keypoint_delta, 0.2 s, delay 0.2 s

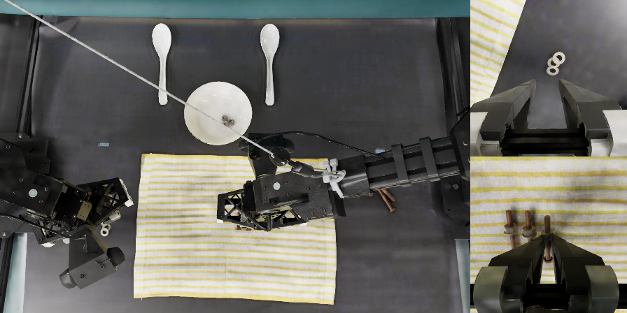R 39 774 104, -1 100 0, 100 1 -4, 4. L -249 753 98, 3 100 -1, -89 2 -46, 24. Camera 797, -1 96 27, 100 1 0

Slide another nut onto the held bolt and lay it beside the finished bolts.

R498504498510501502501500502 L497509500491500499500501501
